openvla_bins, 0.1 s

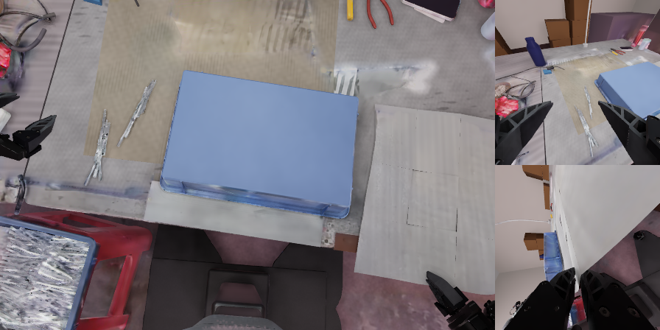R 397 250 805, -45 -70 56, 16 55 82, 7. L -383 -98 648, 38 -54 75, 87 47 -10, 79. Camera 850, 2 -23 -97

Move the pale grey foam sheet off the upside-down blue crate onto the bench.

128 128 129 128 128 128 0 128 128 128 128 128 128 255
